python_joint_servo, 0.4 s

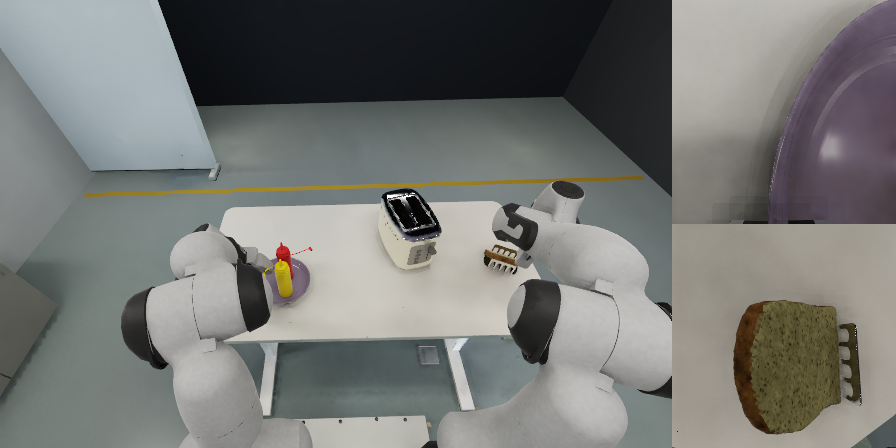R joints -14 6 -12 -121 1 136 -41, 533 -508 173, 15 -9 -98, 85 -49 17, 78. L joints 5 15 12 -128 -31 132 83, 503 362 34, 0 -36 -93, 4 -93 36, 7. Camera -83 61 961, 68 2 -74, 0 -100 -2
right.servo_j([-0.252, 0.098, -0.208, -2.114, 0.015, 2.380, -0.720])
right.gripper.move(0.078)
left.servo_j([0.085, 0.254, 0.213, -2.238, -0.548, 2.295, 1.454])
left.gripper.move(0.007)

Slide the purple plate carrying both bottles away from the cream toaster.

left.servo_j([0.096, 0.290, 0.210, -2.205, -0.557, 2.291, 1.504])
left.gripper.move(0.000)
